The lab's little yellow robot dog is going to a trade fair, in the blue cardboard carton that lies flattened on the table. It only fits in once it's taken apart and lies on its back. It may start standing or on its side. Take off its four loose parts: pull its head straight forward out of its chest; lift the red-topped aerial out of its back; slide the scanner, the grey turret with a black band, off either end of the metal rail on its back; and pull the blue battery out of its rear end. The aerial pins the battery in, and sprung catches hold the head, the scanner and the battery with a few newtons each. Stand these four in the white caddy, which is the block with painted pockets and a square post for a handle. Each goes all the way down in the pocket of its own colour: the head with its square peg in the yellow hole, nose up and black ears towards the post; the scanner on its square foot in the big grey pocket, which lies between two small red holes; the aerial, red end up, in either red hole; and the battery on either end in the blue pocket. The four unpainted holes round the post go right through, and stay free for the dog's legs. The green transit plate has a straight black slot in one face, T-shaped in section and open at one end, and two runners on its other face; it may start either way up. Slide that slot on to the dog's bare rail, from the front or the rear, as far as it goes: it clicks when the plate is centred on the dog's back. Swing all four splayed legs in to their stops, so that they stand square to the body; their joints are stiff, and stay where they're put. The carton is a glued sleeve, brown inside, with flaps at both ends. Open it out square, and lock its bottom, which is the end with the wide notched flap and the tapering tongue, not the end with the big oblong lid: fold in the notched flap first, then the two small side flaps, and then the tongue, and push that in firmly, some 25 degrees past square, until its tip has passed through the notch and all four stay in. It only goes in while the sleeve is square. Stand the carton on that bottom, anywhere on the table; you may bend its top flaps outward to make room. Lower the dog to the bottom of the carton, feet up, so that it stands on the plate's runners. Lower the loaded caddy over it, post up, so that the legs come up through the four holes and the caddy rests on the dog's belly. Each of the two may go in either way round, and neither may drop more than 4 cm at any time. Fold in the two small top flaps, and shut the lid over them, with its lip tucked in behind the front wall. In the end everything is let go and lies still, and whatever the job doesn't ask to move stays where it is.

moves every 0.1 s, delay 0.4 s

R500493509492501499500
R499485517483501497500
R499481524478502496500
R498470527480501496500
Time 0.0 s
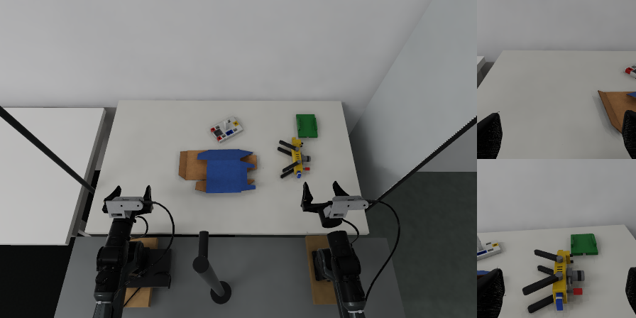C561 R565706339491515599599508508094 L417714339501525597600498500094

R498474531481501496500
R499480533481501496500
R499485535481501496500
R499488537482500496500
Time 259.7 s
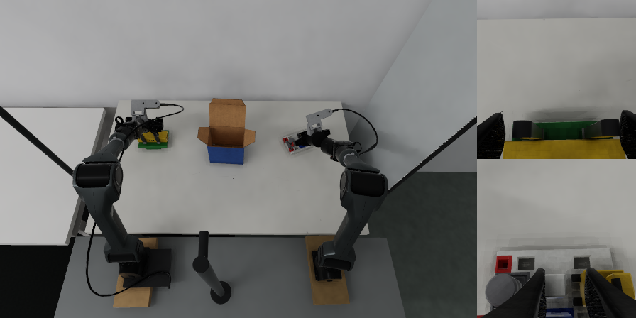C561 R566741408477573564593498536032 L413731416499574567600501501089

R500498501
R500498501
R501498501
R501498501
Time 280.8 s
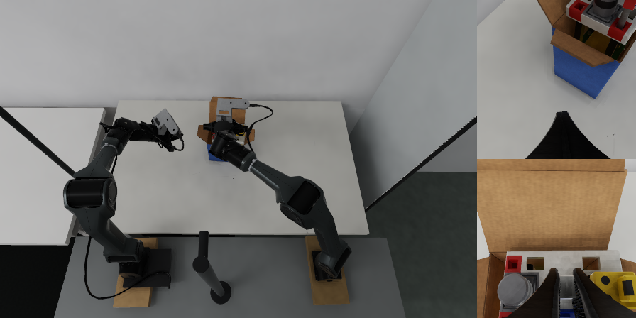C561 R493709396510575565599495491014 L449716390560571538553501415000

R492512501499498505490
R492516500498498504490
R493522498497498503490
R494529497496499503490
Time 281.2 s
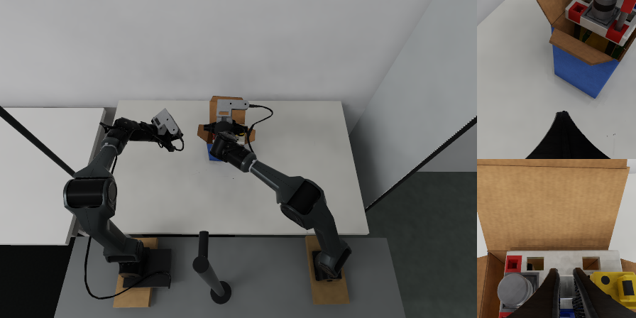C561 R493709397509574566600495492014 L449716390560571538553501415000

R494536498496499503490
R494541499495499503490
R493545499494499503490
R493548500494500503490
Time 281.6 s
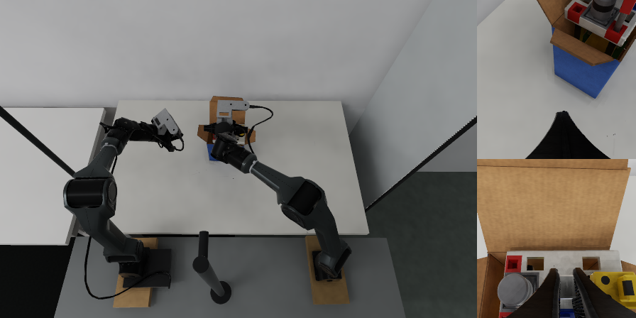C561 R493710397509573568600495492014 L449716390560571538553501415000

R493551500493500503490
R493553500492500503490
R493555499492500504490
R493556499491501504490
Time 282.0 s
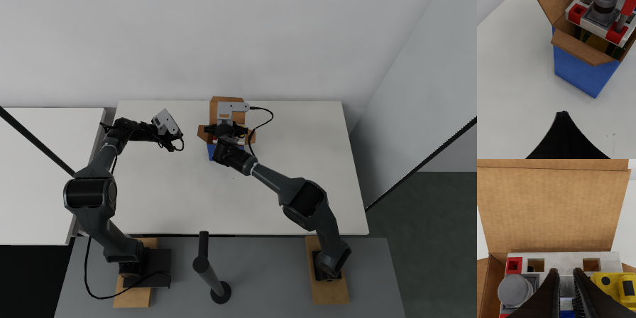C561 R493710397508571570600496493014 L449716390560571538553501415000

R493558499491501505490
R492560499490501505490
R492560498490501505490
R493560497489501504490
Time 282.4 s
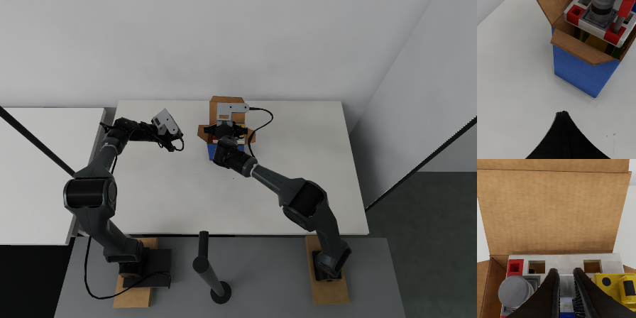C561 R492710397507568573600496494014 L449716390560571538553501415000

R493560497488501504490
R493559496488501504490
R493559496488501504490
R493559496488501504490
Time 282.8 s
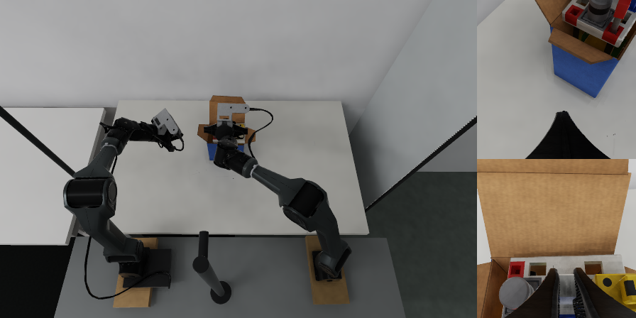C561 R492710398506567574600497494014 L449716390560571538553501415000

R493559496488501504490
R493559496488501504490
R493560496488501504490
R493559496488501504490
R493559496488501504490
R493559496488501504490
R493559496488501504490
R500500500500500500490
hold
R499508500
R498509500
R498509500
R498510500
R496502501497500503490
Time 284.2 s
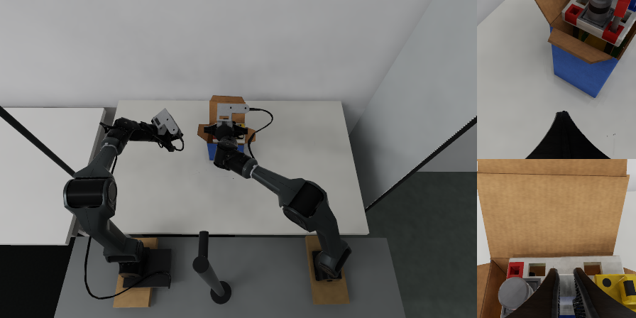C561 R492710398507566575600496494014 L449716390560571538553501415000

R494493501496500505490
R492487502495500506490
R491483502495500507490
R492486498495500505490
R493491495494499504490
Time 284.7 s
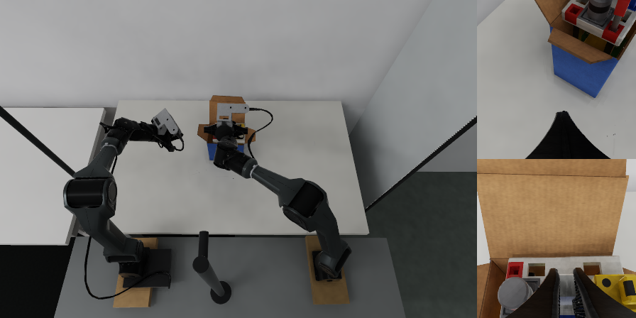C561 R492710398507566575600496494014 L449716390560571538553501415000

R495494492493498502490
R496495492493498502490
R496493495496498502490
R496492498498498503490
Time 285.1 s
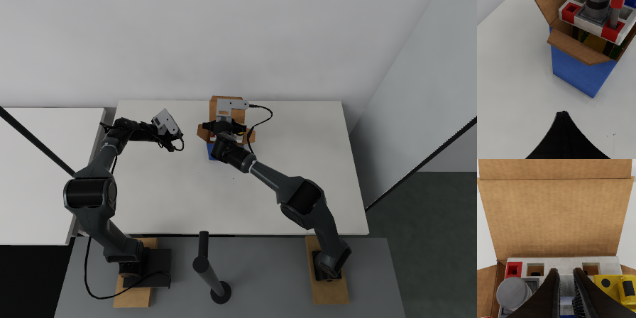C561 R491709398507572570600499491014 L449716390560571538553501415000

R496491500500498503490
R496491501501498503490
R496491501501498503490
R496490501501498503490
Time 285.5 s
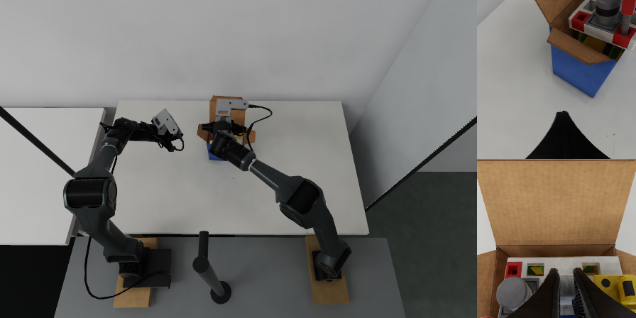C561 R491709396507577564600498491014 L449716390560571538553501415000

R496491501501498502490
R496491501501498502490
R496493500
R497495500
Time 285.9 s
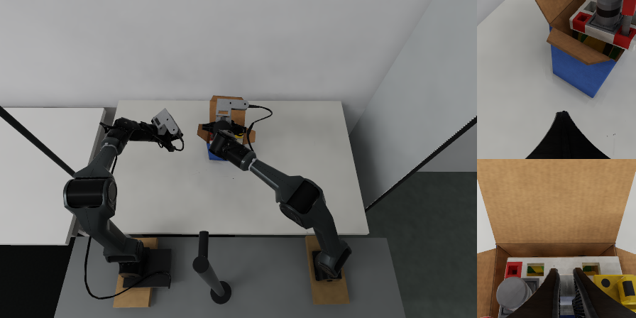C561 R491710396507577563600499491014 L449716390560571538553501415000

R498496500
R498496500
R498497500
R499498500
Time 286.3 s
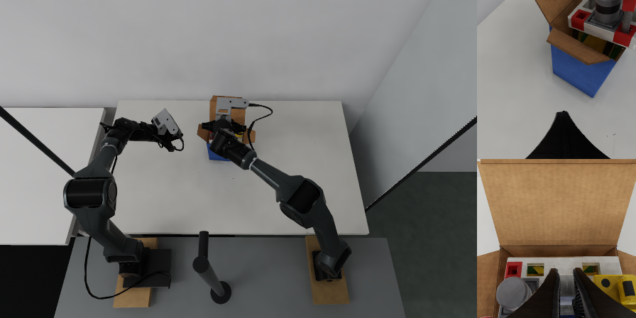C561 R490709396505577563600499492014 L449716391560571538553501415000

hold
hold
hold
hold
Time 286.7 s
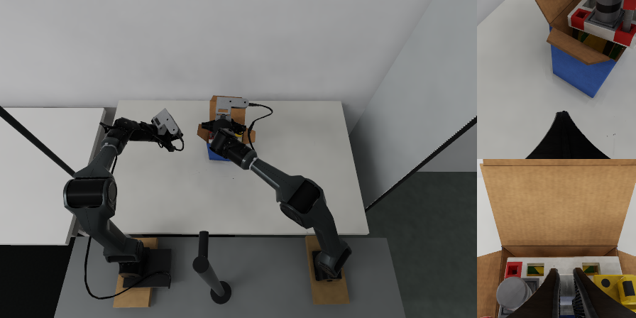C561 R490708396505577563600500493014 L449716391560571538553501415000

hold
R500505499502500499490
R501507498504500498490
R500507498504500497490
R499504500507501498490
R499501502508501498490
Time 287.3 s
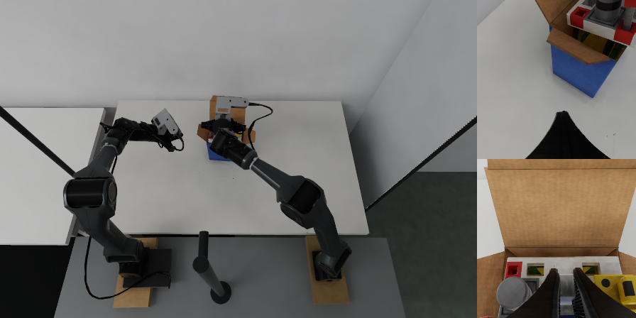C561 R490707396504577564600501493014 L449716391560571538553501415000

R499496505510502499490
R500492507511502500490
R501493505509502500490
R501495503505501500490
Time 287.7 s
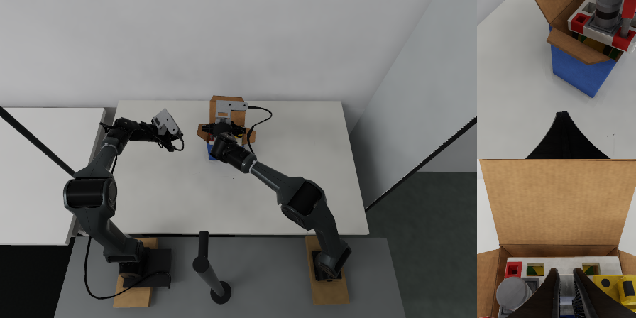C561 R490710396505574567600499493014 L449716391560571538553501415000

R502497501503501499490
R502498499
R503499499
R502499499
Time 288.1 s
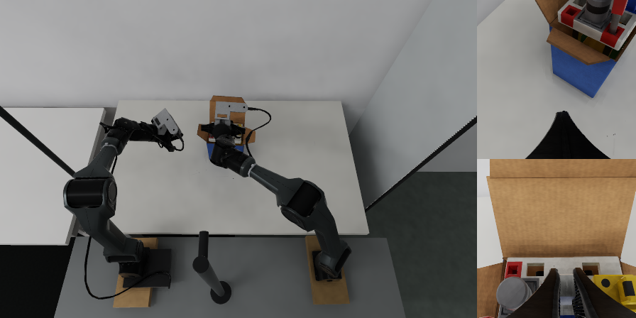C561 R490709398505567574600500492014 L449716391560571538553501415000

R502499499
R502500500
R503500500
R503501500
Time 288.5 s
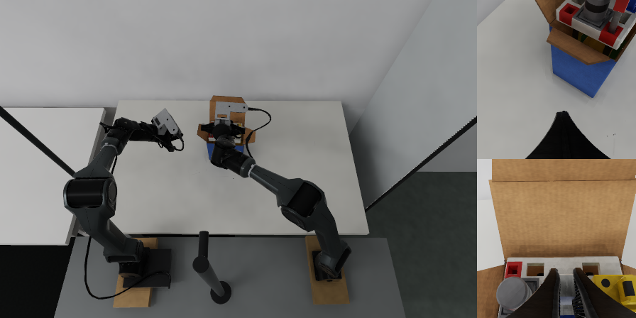C561 R490708398505566575600501492014 L449716391560571538553501415000

R503501500
hold
hold
hold
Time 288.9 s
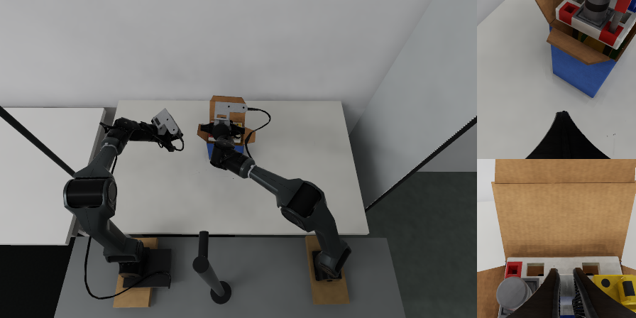C561 R490708398506566575600500492014 L449716391560571538553501415000

R501504499499499499490
R502508499499498499490
R502510499
R499509500
R498507501
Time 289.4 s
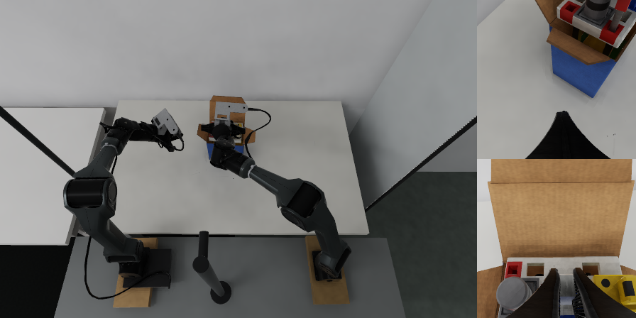C561 R490708398506566575600500492014 L449716391560571538553501415000

R498506502
R498507502
R498508502
R498508502
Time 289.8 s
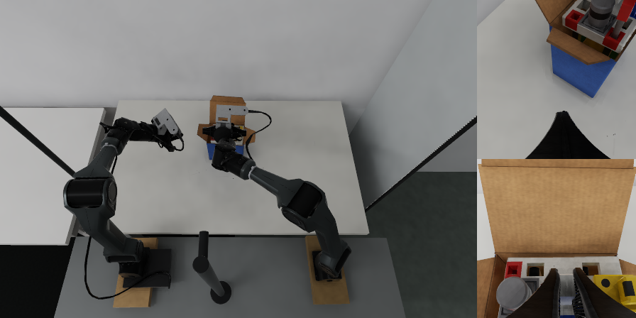C561 R491711397507566574600498493014 L449716391560571538553501415000

R497507502
R497506502
R498505502
R498505501
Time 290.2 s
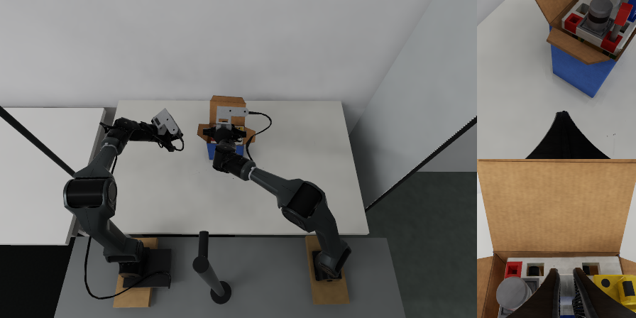C561 R491713397507566575600498493014 L449716391560571538553501415000

R498506501
R498506501
R498505501
R499504501
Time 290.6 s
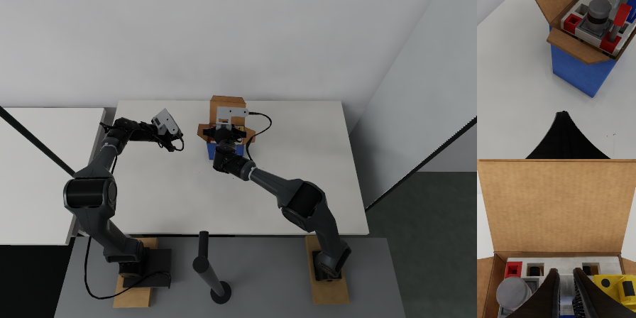C561 R491713397506566575600499493014 L449716391560571538553501415000

R500503501
hold
hold
hold
hold
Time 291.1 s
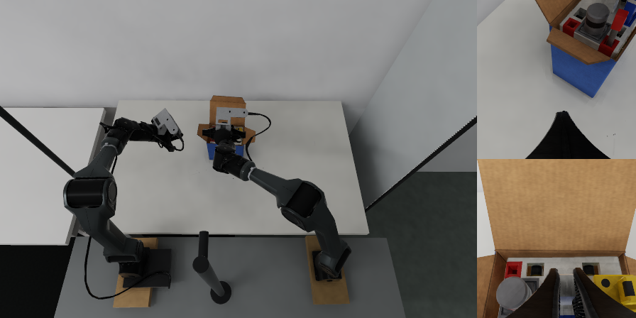C561 R490714397506566575600499493014 L449716391560571538553501415000

R502511500
R502519500499500499490
R502523499
R502521499499500499490
R502513500
R500510500
